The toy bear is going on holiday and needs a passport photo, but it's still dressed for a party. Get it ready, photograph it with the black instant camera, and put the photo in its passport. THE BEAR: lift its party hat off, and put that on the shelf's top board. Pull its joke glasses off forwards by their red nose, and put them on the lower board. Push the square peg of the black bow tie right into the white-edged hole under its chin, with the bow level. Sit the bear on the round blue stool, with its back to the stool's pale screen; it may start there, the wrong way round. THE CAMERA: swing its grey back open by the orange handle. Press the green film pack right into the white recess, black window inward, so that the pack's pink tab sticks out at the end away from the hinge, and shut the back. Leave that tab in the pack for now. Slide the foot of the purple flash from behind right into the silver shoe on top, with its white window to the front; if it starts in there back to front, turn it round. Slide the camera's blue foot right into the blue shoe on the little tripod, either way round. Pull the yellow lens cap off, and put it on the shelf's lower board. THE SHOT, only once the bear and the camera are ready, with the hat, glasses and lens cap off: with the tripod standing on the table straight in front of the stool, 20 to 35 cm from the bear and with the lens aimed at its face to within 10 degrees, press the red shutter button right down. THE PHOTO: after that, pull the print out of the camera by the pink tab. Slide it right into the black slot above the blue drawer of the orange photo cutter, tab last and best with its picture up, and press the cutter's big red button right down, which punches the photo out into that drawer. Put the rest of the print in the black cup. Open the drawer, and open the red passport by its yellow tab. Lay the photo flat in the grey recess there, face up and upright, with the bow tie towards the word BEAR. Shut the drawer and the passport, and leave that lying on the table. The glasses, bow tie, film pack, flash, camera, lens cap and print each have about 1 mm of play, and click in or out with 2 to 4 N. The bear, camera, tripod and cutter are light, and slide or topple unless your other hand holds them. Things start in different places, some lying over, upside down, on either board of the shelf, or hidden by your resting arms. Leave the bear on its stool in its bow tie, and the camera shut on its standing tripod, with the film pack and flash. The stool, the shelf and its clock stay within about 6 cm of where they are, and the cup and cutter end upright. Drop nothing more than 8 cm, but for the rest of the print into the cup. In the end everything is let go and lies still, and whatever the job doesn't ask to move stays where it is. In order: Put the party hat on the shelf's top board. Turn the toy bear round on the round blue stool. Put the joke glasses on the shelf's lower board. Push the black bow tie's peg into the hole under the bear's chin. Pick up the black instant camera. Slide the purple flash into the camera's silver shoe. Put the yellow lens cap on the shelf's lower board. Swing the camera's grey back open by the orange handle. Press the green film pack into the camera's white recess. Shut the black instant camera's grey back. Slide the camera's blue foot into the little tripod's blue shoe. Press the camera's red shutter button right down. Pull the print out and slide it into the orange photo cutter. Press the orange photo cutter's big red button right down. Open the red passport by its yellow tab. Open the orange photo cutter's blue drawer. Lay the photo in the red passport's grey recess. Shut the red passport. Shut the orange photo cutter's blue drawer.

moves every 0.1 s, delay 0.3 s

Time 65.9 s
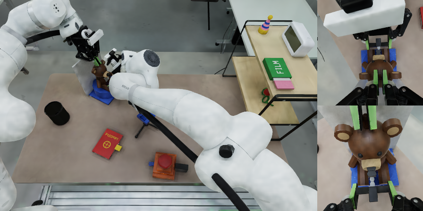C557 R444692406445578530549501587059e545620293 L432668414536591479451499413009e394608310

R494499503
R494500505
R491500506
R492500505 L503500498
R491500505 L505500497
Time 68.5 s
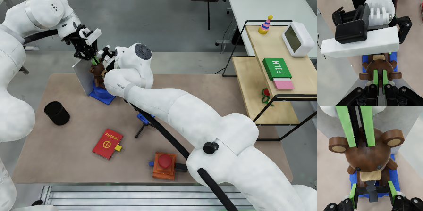C557 R439692410446579530549501587059e542629297 L430667415535592481452500413009e393607310

L506501496
L506501496
L506501496
L506501496
L506501496
L506501496
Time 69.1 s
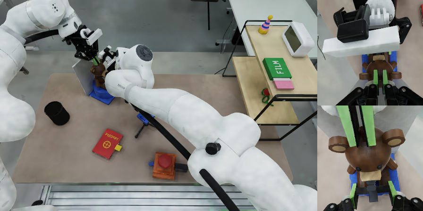C557 R440692409446579530549501587059e543627297 L430667415536591480451500413009e393607310

L506501496
L506501496
L506501496
L506501496
L506501496
R498498502502500503490 L506501496
R498497503502500505490 L506501496
R495496504502500504490 L506501496
R492496505 L507501496
R491496506 L507501496
R490496506 L508501495
R490497506 L510502494
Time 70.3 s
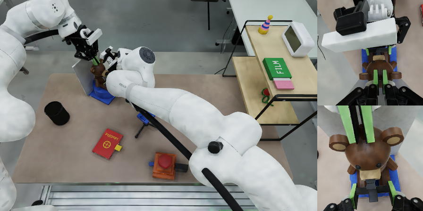C557 R439692409443576530549502587059e543627297 L430667415535591481452500412009e393607310

R489498507 L510502494
R490499506 L511502493498502498490
R493501504 L512503493498502498490
R496503502 L512503493498501498490
R498504501 L512503493
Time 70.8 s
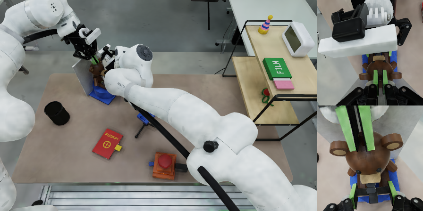C557 R436691411442576530549502587059e542630299 L429667416535592482452501412009e393607310

R498505501 L512503493498501499490
R498505501 L512503493497501499490
R498505501 L512503493497501499490
R498505501 L512503493497501499490
R498505501 L512503493497501499490
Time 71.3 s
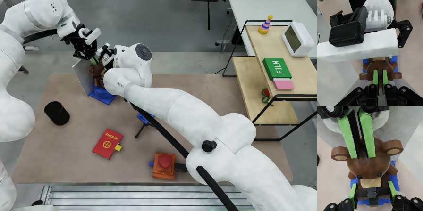C557 R436690412442576531549502587059e542631299 L429667416535592482452501412009e393607310

R498505501 L511503493497501499490
R498505501 L511503493498501498490
R498505501 L511503493498501498490
R498505501 L511503493498501498490
R499505501 L512503493497501499490
R499505501 L512503493497501499490
R501505500 L511503493497501499490
R504505498 L511503493497501499490
R506505497 L511503493497501499490
R507503495 L510503494
R506500496 L508504495
